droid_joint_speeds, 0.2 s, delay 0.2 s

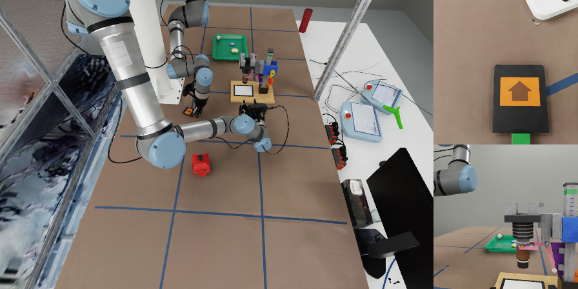R joints 52 -68 75 -130 225 -141, 538 -242 166, -16 98 -12, 99 16 3, 54. L joints -13 -169 -46 -94 -107 123, 253 -215 20, -18 9 -98, 41 91 1, 38. Camera 410 -1103 1005, -3 57 -82, 100 6 1

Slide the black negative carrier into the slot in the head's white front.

[0.00, 0.00, 0.00, 0.00, 0.00, 0.00, 0.38, 0.00, 0.00, 0.00, 0.00, 0.00, 0.00, 0.57]
